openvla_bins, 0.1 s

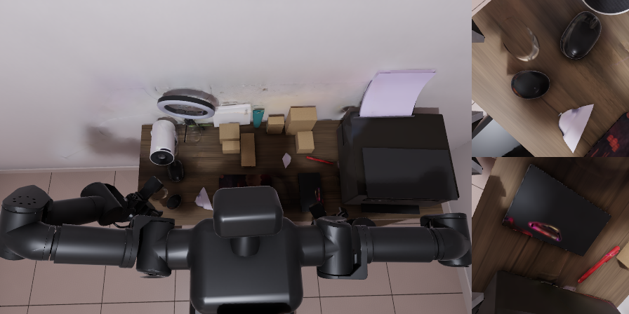R 369 232 1246, 17 -26 95, 82 -50 -28, 106. L -321 193 1210, 19 14 97, 72 65 -23, 72. Camera 1332, 0 -33 -95

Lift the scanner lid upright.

139 130 116 137 135 109 255 129 128 128 128 128 128 173
